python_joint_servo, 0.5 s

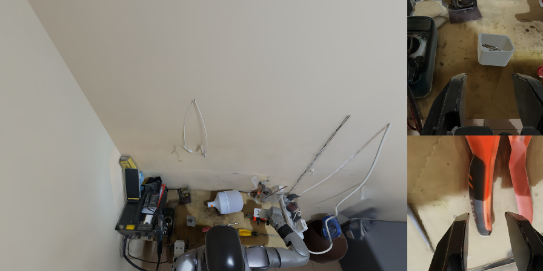R joints -11 -77 19 -13 -7 35 63, 216 -309 47, 13 -7 -99, 96 -25 14, 29. L joints 68 5 5 -50 -9 -1 -21, 119 171 93, 90 -10 -43, -12 -99 0, 36. Camera -97 63 1097, 69 -1 -72, -3 -100 -1
right.servo_j([-0.187, -1.337, 0.339, -0.219, -0.116, 0.616, 1.092])
right.gripper.move(0.029)
left.servo_j([1.191, 0.086, 0.088, -0.876, -0.150, -0.014, -0.367])
left.gripper.move(0.036)

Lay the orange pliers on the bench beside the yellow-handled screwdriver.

right.servo_j([0.305, -1.078, -0.303, -0.497, 0.173, 0.847, 0.770])
right.gripper.move(0.031)
